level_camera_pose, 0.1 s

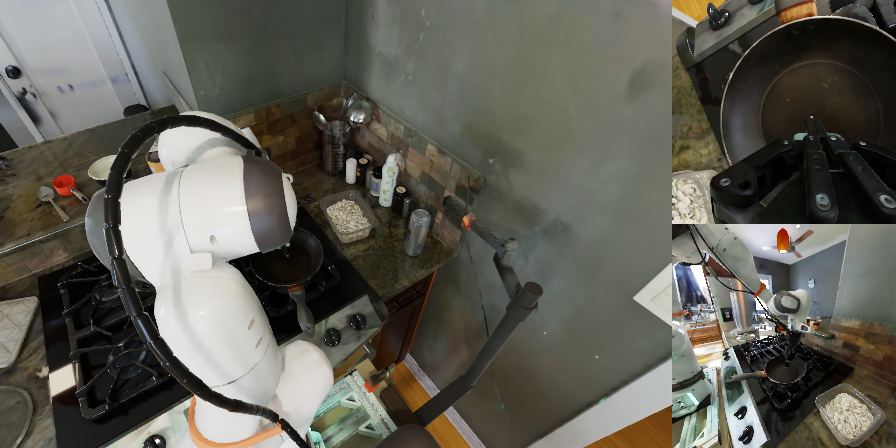R -135 774 630, 28 92 -26, -96 26 -11, 3. Camera 886, 0 73 69, 100 0 0
R466694408528592474404526489003

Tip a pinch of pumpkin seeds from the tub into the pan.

R465697408526593474404524488002
